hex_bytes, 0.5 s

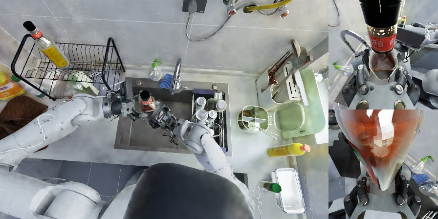R -74 682 227, -84 15 52, 52 0 85, 70. L -52 609 222, 97 20 15, 15 0 -99, 68. Camera 931, 0 95 32, 100 0 0

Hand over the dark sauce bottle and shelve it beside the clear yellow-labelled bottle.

81E7F37F47FF8097F93E67EB8068017FD7EE7FCC6A
